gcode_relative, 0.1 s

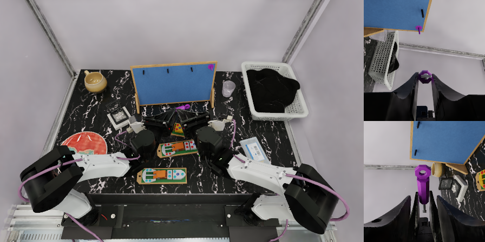R 318 -35 239, 96 28 -10, -5 -16 -99, 36. L 330 0 233, 97 -26 -1, 5 17 98, 17. Camera -124 -21 889, 54 -2 -84, 0 -100 2

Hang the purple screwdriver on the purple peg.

T1 G91 G1 X-0.2 Y0.5 Z-0.3 A0.0 B0.0 C0.0 S34.6
T2 G91 G1 X0.0 Y1.0 Z-1.4 A0.3 B0.1 C-0.1 S2.0
